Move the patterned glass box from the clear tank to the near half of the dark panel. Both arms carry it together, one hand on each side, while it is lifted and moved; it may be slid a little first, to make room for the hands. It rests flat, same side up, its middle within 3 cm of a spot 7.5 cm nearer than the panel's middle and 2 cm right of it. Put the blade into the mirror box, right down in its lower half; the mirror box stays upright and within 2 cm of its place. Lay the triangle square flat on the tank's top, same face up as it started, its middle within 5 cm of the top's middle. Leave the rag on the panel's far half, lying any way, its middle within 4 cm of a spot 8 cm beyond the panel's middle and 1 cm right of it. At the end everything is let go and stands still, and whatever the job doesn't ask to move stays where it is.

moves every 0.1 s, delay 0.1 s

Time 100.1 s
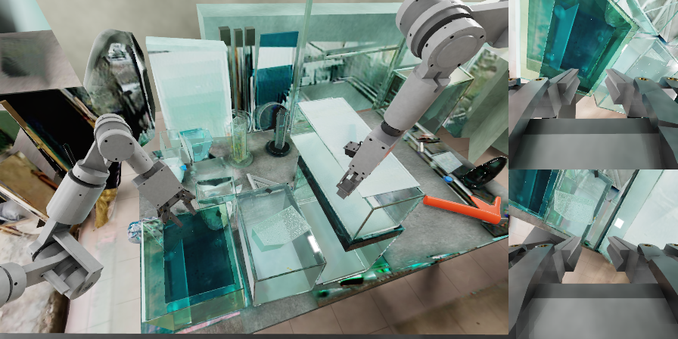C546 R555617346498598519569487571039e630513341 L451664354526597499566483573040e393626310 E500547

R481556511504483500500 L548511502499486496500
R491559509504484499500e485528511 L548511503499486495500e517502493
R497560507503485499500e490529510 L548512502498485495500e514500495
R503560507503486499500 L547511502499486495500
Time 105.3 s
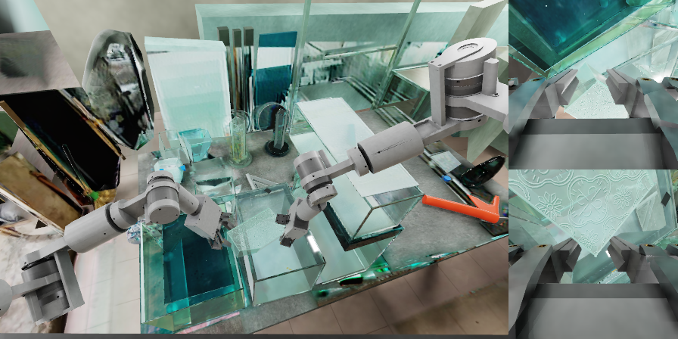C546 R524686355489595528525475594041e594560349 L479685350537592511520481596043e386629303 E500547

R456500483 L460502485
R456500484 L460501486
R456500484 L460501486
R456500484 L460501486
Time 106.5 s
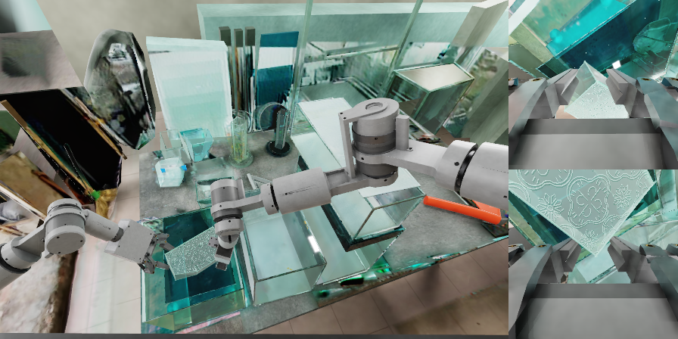C546 R478693340489595528525475594041e555577328 L433692334537592511520481596043e350630273 E500547

R497521497e502525490 L501520499e507505489
R498520497 L502518499e508506489
R498514498 L503513500
R498510498 L502509500
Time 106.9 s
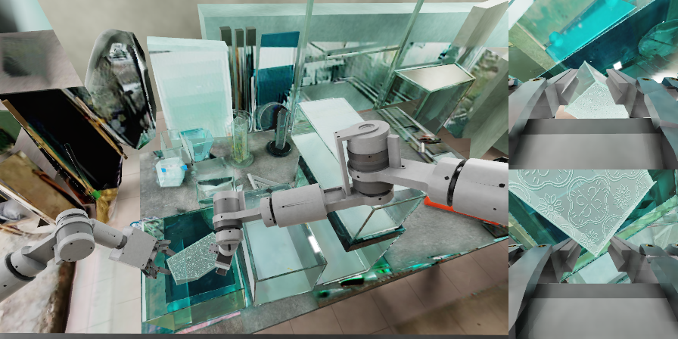C546 R478701339489595529524475594041e555585325 L433701334537592510520481596043e351632269 E500547

R499506498e504512496 L499506500
R502503498e507512498 L497503500
R504503499 L497502500
R504503500 L496502500
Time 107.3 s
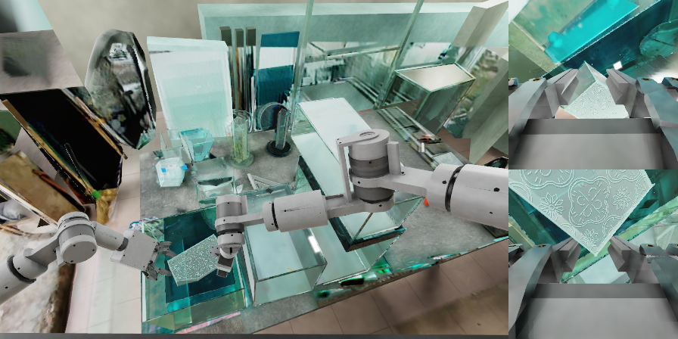C546 R478703339488595528524475594041e557588324 L433703334537592510520481596043e351632268 E500547

R508500500 L492500499
R511498500 L489497499
R507499501e509506503 L493498500
R502500501e504506499 L498500500
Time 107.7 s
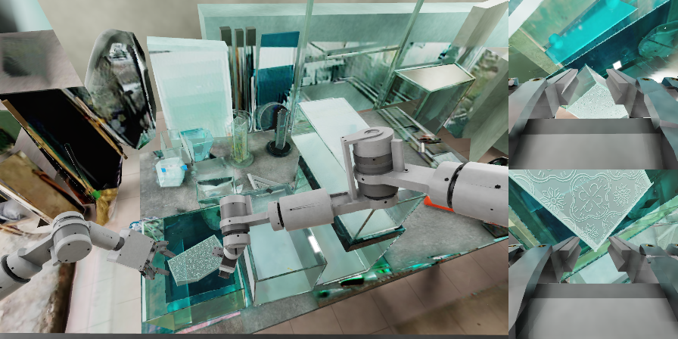C546 R479703338486595528524476594041e560588326 L431702334538592511520481596043e349631267 E500547

hold
hold
hold
R503490500 L498491500500500500510
R505479500 L495482500500500500510
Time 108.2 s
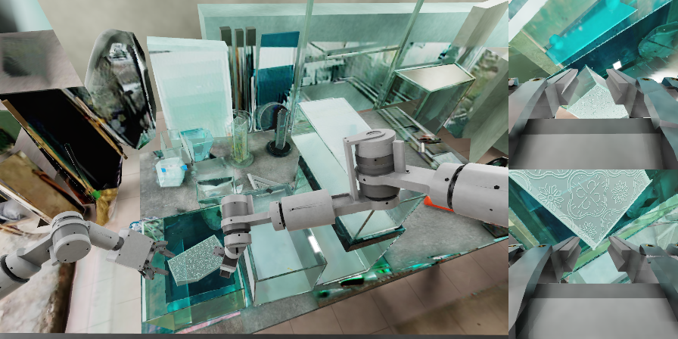C546 R480702338486595528523476594041e561589327 L430701334538592511520481596043e348630267 E500547

R510465501500501500500 L490470500499500502508
R515455502 L487461501499500503500
R524454501499506500500 L476464508498501511500
R533455499497510500500e526480521 L465470512496503519500e515494558
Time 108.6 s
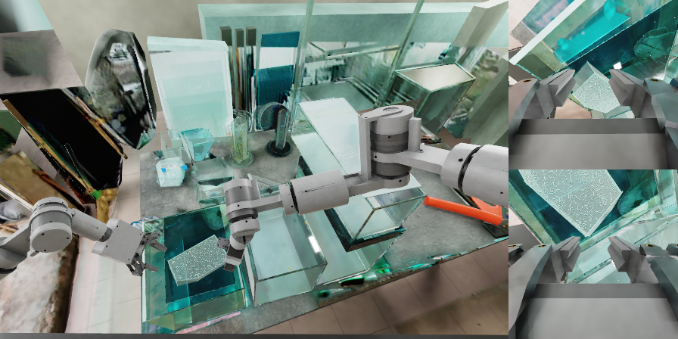C546 R485687338487595527526477594041e567581334 L424688333533594508520484597051e346628274 E500547

R539458497496511500500e530482520 L468479515496503520500e523494556
R542461496496513500500 L472488515496502520500
R543462496496514500500 L480493510496502515500
R542461496495514500500 L487494508498502509500
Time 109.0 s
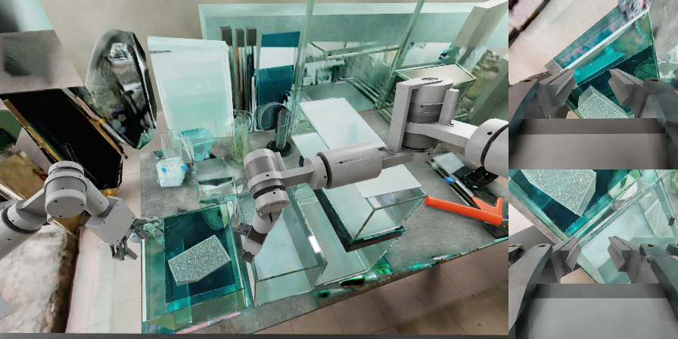C546 R502669335492597523544482588041e579572342 L411680339505600502526497597051e353625294 E500547

R543461497495514500500 L494497504499501504500
R543461496496514500500
R542462496496513500500
R542462495495513500500 Le505504497
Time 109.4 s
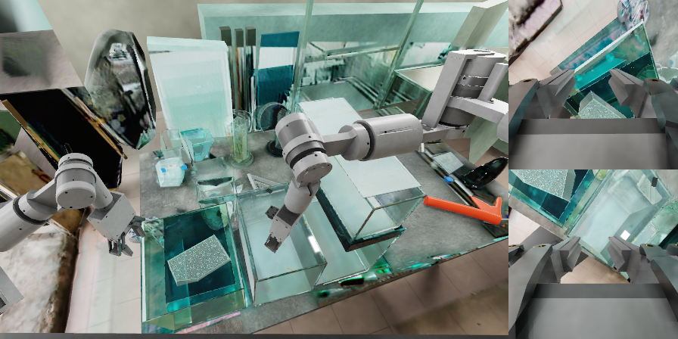C546 R521652333496598517562489578041e593563348 L408679340499600500527500596051e355624299 E500547

R543461495495514500500 Le506505497
R542461496496514500500
R542461495496514500500e539468502
R543462495495514500500e543465499
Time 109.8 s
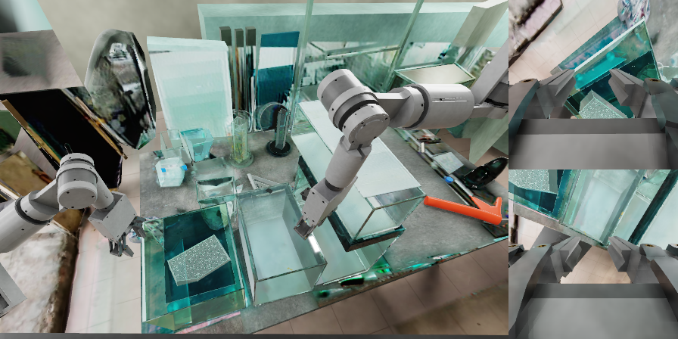C546 R539635330499599511577494563041e608553350 L409679340499600499528501596051e356624299 E500547

R542462496495514500500
R542461496496514501500
R539464495496513501500
R536467496496512500500
